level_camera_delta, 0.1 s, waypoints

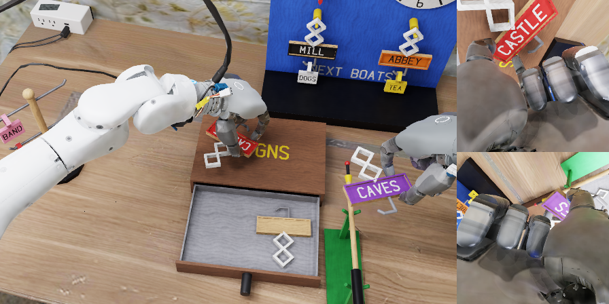R 258 667 440, -1 100 -1, 22 -1 -97, 31, tips -44 -140 234, -42 -182 235, -15 -140 134, 6 -140 130, 26 -146 123. L 32 784 609, 0 100 1, 58 -1 81, 30, tips -42 151 225, -43 193 226, -16 156 126, 5 157 121, 24 162 112. Camera 883, 0 80 60, 100 0 0

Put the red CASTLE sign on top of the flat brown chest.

R500500500500500500488t500501500i500499500 L502497506501501500470t500500500
